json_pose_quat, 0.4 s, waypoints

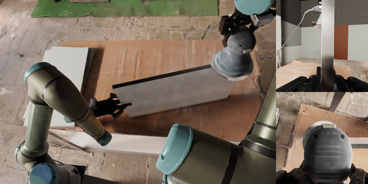R 503 -393 485, 0 0 -100, -25 97 0, 75. L 373 38 183, 25 -97 2, -97 -25 -1, 20. Camera -9 -195 1073, 43 19 -88, 11 -98 -16
{"right": {"position": [0.503, -0.393, 0.485], "rotation": [0.001, 0.128, -0.992, 0.000], "gripper": 0.075}, "left": {"position": [0.373, 0.038, 0.183], "rotation": [0.435, 0.552, -0.429, 0.567], "gripper": 0.020}}

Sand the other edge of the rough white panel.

{"right": {"position": [0.509, -0.417, 0.485], "rotation": [0.001, 0.128, -0.992, 0.002], "gripper": 0.035}, "left": {"gripper": 0.000}}
